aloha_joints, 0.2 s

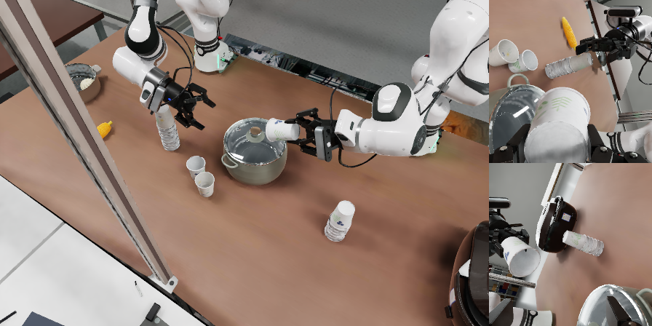R joints 7 17 14 -110 80 116 -57, 551 -91 319, -6 94 -32, 42 -27 -87, 89. L joints -10 -1 -6 -126 -75 116 47, 499 173 360, -1 -90 -44, -33 -42 85, 56. Camera 1142 422 1090, -51 -33 -80, -53 85 -1
[-0.173, -0.023, -0.113, -2.195, -1.309, 2.023, 0.818, 0.62, 0.125, 0.303, 0.243, -1.925, 1.404, 2.033, -0.990, 0.99]

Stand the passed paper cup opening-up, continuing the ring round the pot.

[-0.207, 0.071, -0.130, -2.217, -1.647, 1.935, 1.061, 0.18, 0.087, 0.215, 0.276, -2.091, 1.639, 1.935, -1.106, 1.00]
